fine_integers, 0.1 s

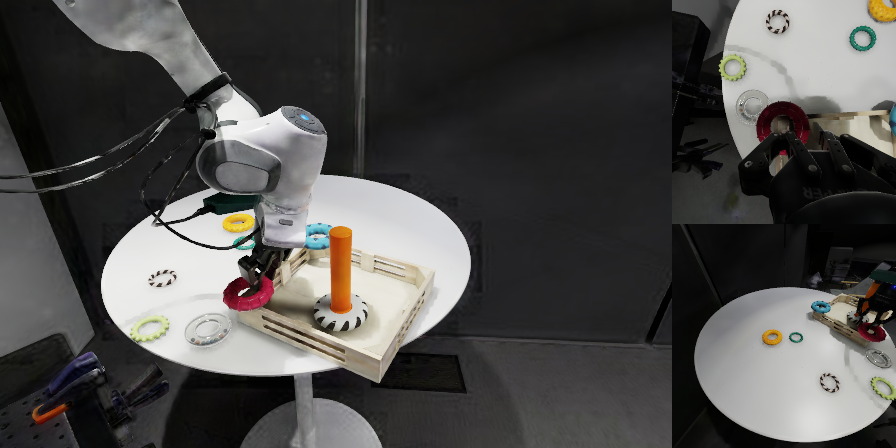R 505 61 75, -9 34 -94, 98 20 -2, 37. Camera 184 -484 528, 61 64 -48, 72 -69 -1
50477,6076,7492,-17961,-21995,-3032,3740

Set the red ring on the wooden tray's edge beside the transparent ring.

51032,6219,6913,-17979,-22046,-3130,5339
